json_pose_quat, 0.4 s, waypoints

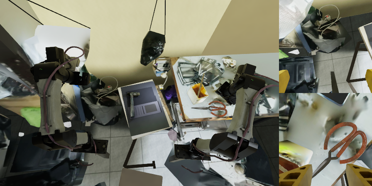R 255 -418 132, 28 -16 -95, -70 -71 -9, 41. L 277 354 184, 47 1 -88, -1 -100 -1, 94. Camera -126 22 804, 48 1 -88, 6 -100 2
{"right": {"position": [0.255, -0.418, 0.132], "rotation": [0.019, 0.911, -0.380, 0.160], "gripper": 0.041}, "left": {"position": [0.277, 0.354, 0.184], "rotation": [0.006, -0.970, 0.005, -0.243], "gripper": 0.094}}

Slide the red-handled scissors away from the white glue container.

{"right": {"position": [0.243, -0.436, 0.078], "rotation": [0.041, 0.783, -0.616, 0.079]}}
